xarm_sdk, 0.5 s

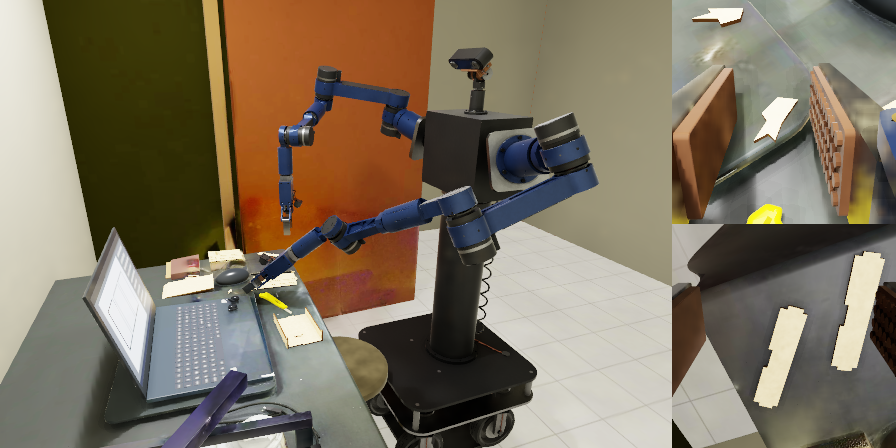R 503 -245 103, 0 1 -100, 34 94 1, 59. L 677 -6 32, 62 -44 -65, -58 -81 0, 27. Camera 824 1152 641, -32 -88 -34, -94 34 0
right.set_servo_cartesian([503.5, -244.7, 102.6, 179.5, 0.0, 160.0])
right.set_gripper_position(662)
left.set_servo_cartesian([677.2, -6.5, 31.5, -179.7, -49.6, -35.7])
left.set_gripper_position(306)

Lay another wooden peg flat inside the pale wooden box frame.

right.set_servo_cartesian([503.5, -244.6, 102.6, 179.4, 0.0, 160.0])
right.set_gripper_position(679)
left.set_servo_cartesian([678.5, -5.0, 31.8, -180.1, -49.9, -35.3])
left.set_gripper_position(82)
